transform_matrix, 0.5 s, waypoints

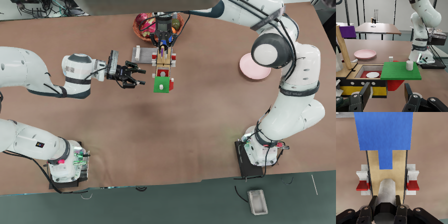R 423 -38 293, -42 5 -91, -12 -99 0, 31. L 290 70 273, -10 -95 -30, -99 8 9, 57. Camera -203 -15 1121, 34 -2 -94, -8 -100 -1
right matrix: 0.899 -0.124 -0.421 0.423 -0.111 -0.992 0.054 -0.038 -0.424 -0.002 -0.906 0.293; gripper: 0.031
left matrix: 0.057 -0.993 -0.104 0.290 -0.306 0.082 -0.948 0.070 0.950 0.086 -0.299 0.273; gripper: 0.057

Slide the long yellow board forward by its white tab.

right matrix: 0.899 -0.124 -0.421 0.422 -0.111 -0.992 0.054 -0.038 -0.424 -0.002 -0.906 0.293; gripper: 0.000
left matrix: 0.057 -0.989 -0.140 0.334 -0.315 0.115 -0.942 0.068 0.947 0.098 -0.305 0.235
